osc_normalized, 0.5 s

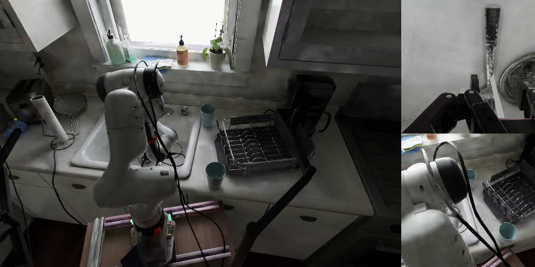R 450 -31 66, 18 0 -98, 4 100 0, 40. Camera -383 -137 1094, 69 -12 -72, -17 -98 0

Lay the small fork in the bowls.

[0.002, 0.004, 0.000, 0.000, 0.000, 0.000, 0.08]
